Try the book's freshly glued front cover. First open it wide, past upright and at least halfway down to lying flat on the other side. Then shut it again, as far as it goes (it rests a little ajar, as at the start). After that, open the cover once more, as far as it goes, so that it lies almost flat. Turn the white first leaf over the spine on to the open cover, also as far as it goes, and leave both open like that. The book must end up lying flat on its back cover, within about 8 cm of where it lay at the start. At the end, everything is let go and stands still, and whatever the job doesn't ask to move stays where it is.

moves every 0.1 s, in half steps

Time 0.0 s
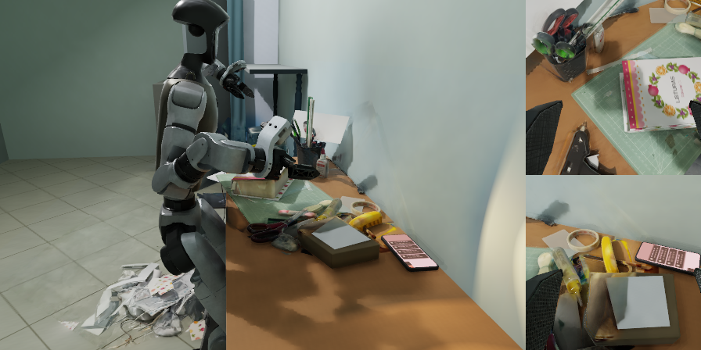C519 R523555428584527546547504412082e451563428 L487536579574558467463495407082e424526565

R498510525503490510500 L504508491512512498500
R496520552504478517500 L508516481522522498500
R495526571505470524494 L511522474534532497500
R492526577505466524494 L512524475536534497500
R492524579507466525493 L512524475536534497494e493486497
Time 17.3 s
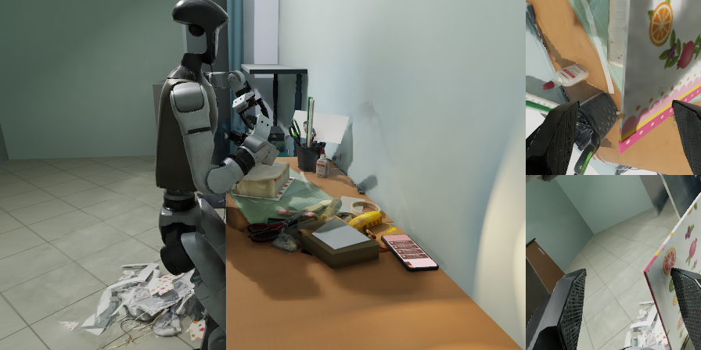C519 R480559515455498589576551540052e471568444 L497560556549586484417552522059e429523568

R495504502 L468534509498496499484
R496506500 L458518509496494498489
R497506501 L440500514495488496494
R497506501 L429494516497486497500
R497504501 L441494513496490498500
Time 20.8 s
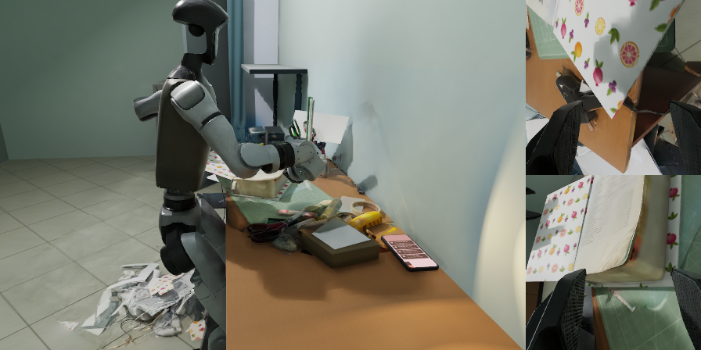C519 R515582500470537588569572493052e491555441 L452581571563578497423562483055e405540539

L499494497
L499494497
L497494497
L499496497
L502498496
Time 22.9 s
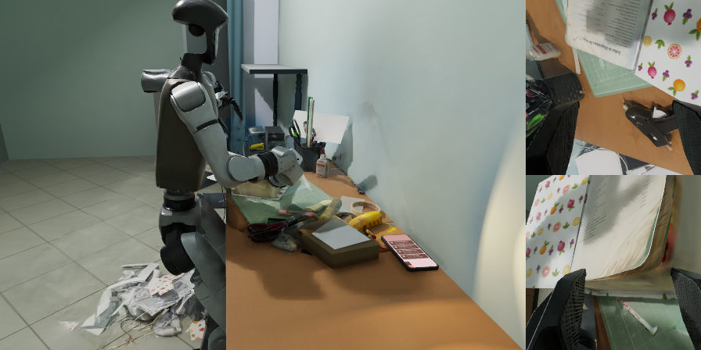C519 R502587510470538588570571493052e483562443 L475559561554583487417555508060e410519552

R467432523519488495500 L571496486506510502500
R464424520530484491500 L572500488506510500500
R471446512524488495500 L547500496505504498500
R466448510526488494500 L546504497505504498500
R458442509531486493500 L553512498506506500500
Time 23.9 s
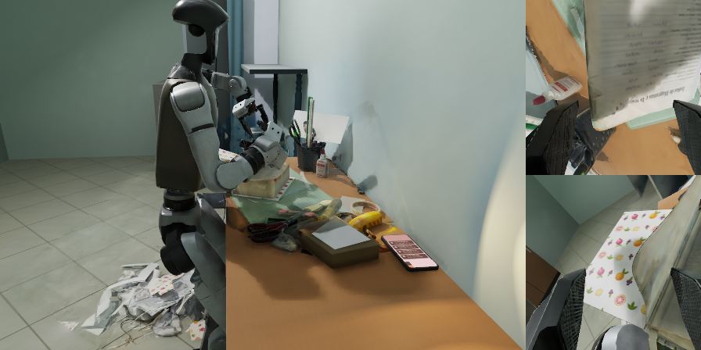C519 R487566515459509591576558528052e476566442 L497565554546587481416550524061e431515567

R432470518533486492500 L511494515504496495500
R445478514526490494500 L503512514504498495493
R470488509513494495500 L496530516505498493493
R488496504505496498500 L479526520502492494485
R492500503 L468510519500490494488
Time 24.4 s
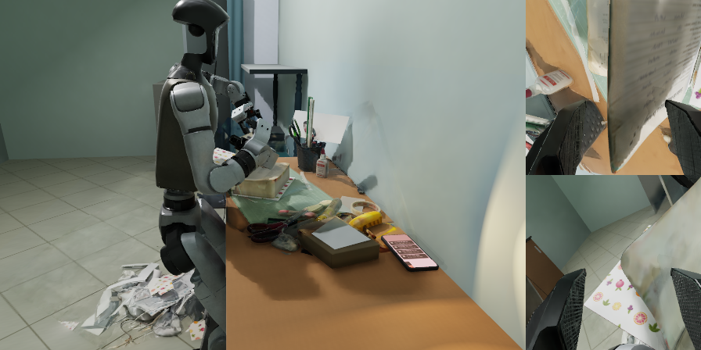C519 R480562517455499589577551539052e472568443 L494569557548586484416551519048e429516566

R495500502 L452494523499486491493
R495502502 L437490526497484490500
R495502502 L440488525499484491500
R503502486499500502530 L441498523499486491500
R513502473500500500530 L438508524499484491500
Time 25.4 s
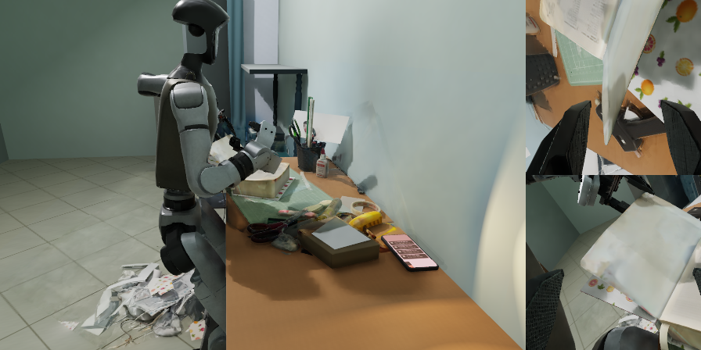C519 R485563507462502593581550532081e469566436 L469575566560579493420560492044e407522548

R526486457496520494500 L470550509496488498500
R518490471498514495500e484498487 L470530509498492499506
R511492485501508498500e490502498 L465508512500496500506
R504496495 L461478512502502501514
R503502497 L458462517504504502511
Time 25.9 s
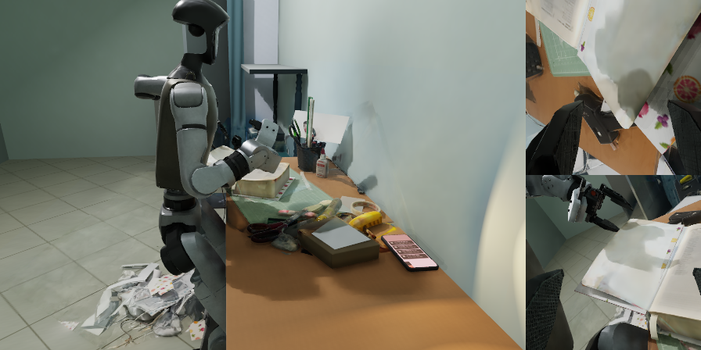C519 R488561503469503595584549525081e467565433 L463579568561579495421560488053e405524545

L471442512496498500528
L486434507488492497523
L496436505486490497513
L500454506489492495500
L502462505491492496500
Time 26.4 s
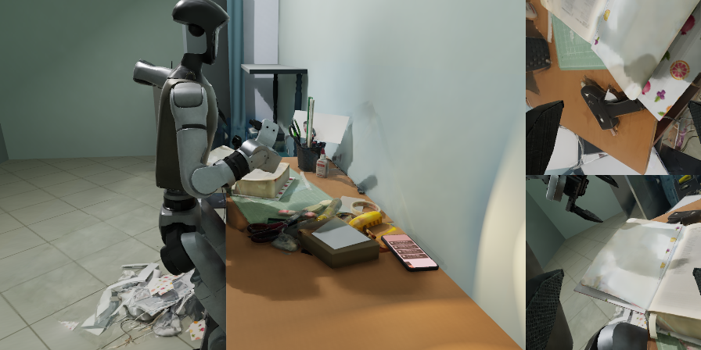C519 R488561502470504595584549525081e467565433 L458567568560579490421558480081e407512545

L502468505491492496500
L500470504492492499500
L500474504494492498500
L500478504494494498500
L500482504496496498500
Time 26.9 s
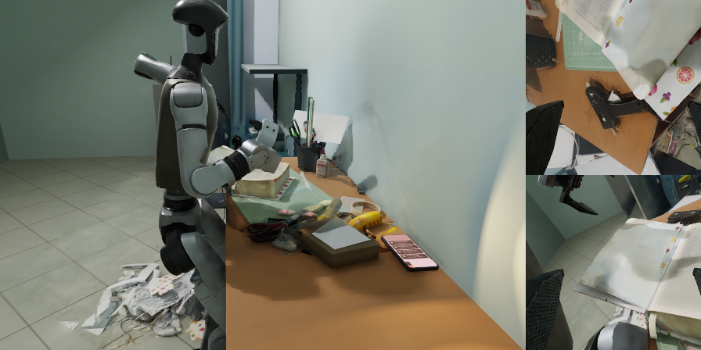C519 R488561502470504595584549525081e467565433 L459561568561578488422557473081e408508545

L500484506496496500500
L498484506496494498500
L498484506496494498500
L498488506
L498492506
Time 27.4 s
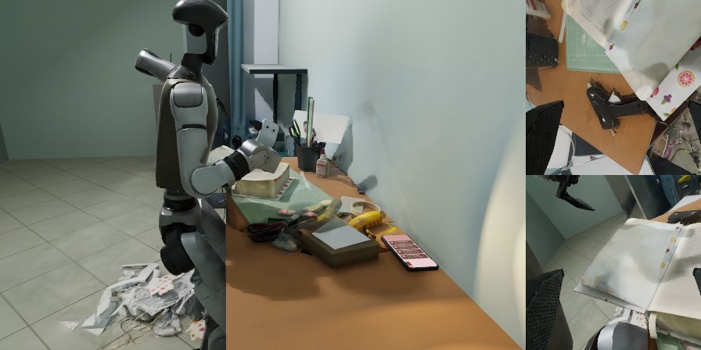C519 R488561502470504595584549525081e467565433 L459559568561578486423555469081e410505545

L498496506
L498498506
L498498506
L497498507
L498500506
hold
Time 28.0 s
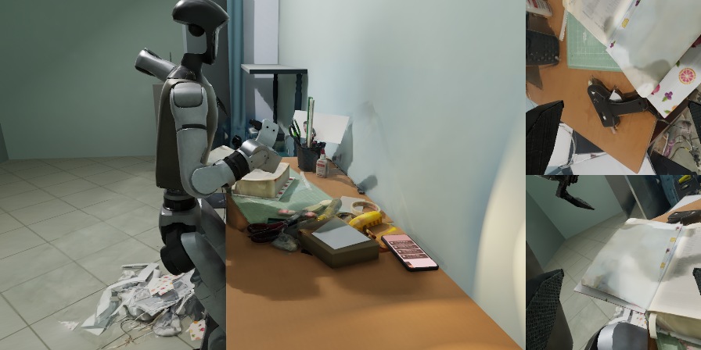C519 R488561502470504595584549525081e467565433 L458558569561578487423556469081e410505545

hold
hold
hold
hold
hold
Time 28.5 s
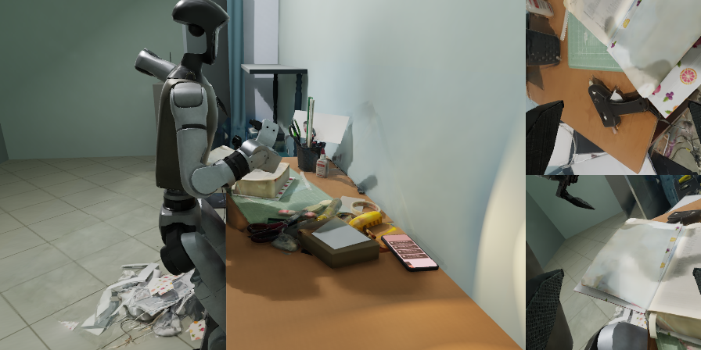C519 R488561502470504595584549525081e467565433 L459558569562578487423556469081e409505545

hold
hold
hold
hold
hold
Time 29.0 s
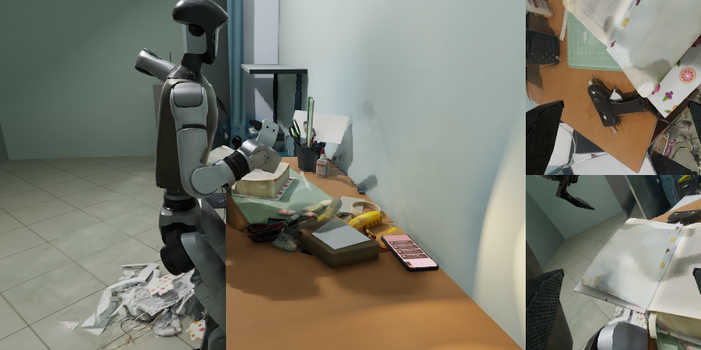C519 R488561502470504595584549525081e467565433 L458559569562578487423556469081e409505545

hold
hold
hold
hold
hold
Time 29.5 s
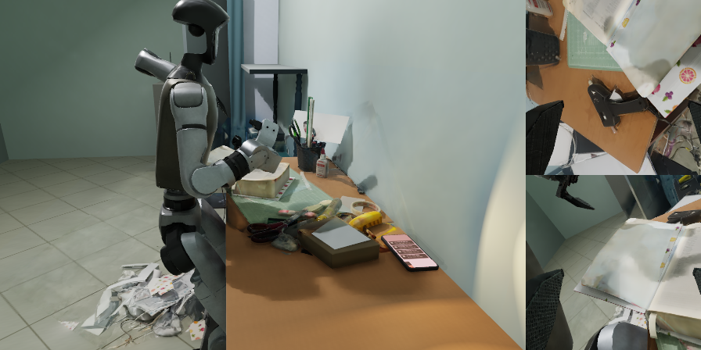C519 R488561502470504595584549525081e467565433 L458559569562578487423556469081e409505545

done
